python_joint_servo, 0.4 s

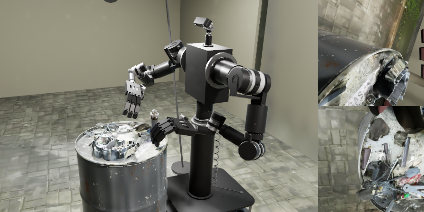R joints 148 -53 -128 -105 -79 -59 128, 449 -234 139, -45 44 -78, 85 47 -23, 117, tips -37 84 167, 68 210 227, 67 239 202, 64 257 170. L joints 76 75 149 111 87 -71 81, 403 244 129, 68 -73 7, -73 -65 20, 88, tips -29 -95 161, 2 -188 193, -4 -213 169, -4 -230 138. Camera 947 1677 872, -32 -88 -34, -94 34 0
right.servo_j([2.575, -0.926, -2.230, -1.841, -1.385, -1.027, 2.239])
right.gripper.move(0.117)
right.move_thumb(-0.037, 0.084, 0.167)
right.move_index(0.068, 0.210, 0.227)
right.move_middle(0.067, 0.239, 0.202)
right.move_ring(0.064, 0.257, 0.170)
left.servo_j([1.334, 1.302, 2.597, 1.934, 1.522, -1.237, 1.406])
left.gripper.move(0.088)
left.move_thumb(-0.029, -0.095, 0.161)
left.move_index(0.002, -0.188, 0.193)
left.move_middle(-0.004, -0.213, 0.169)
left.move_ring(-0.004, -0.230, 0.138)

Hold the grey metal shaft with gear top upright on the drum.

right.move_ring(0.065, 0.257, 0.170)
left.servo_j([1.328, 1.324, 2.619, 1.930, 1.546, -1.120, 1.147])
left.gripper.move(0.084)
left.move_index(-0.003, -0.183, 0.189)
left.move_middle(-0.010, -0.207, 0.165)
left.move_ring(-0.010, -0.225, 0.135)
